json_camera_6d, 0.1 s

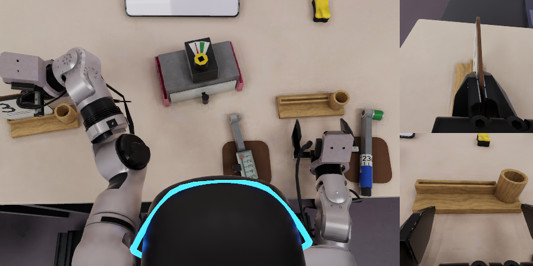R 257 -20 669, 5 -85 53, 99 -1 -13, 86. L -351 -67 615, -85 31 43, -17 -93 32, 3. Camera 671, 0 -30 -95
{"right": {"position": [0.257, -0.020, 0.669], "rotation": [-0.114, -0.532, -0.839, 0.992, -0.014, -0.126], "gripper": 0.086}, "left": {"position": [-0.351, -0.067, 0.615], "rotation": [-0.497, -0.196, -0.845, -0.174, -0.932, 0.318], "gripper": 0.003}}

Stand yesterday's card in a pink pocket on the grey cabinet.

{"right": {"position": [0.257, -0.020, 0.669], "rotation": [-0.114, -0.532, -0.839, 0.992, -0.014, -0.126], "gripper": 0.086}, "left": {"position": [-0.350, -0.076, 0.593], "rotation": [-0.493, -0.194, -0.848, -0.174, -0.933, 0.314], "gripper": 0.000}}
